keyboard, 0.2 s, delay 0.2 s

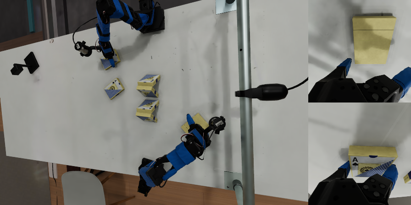R -474 635 166, -48 85 -22, 44 2 -90, 66. L -38 607 -141, 11 99 10, -67 0 74, 84. Camera 645, -36 93 -7, 93 36 0

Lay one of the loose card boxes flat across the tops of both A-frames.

R> a6 r15 s4 l1 x41
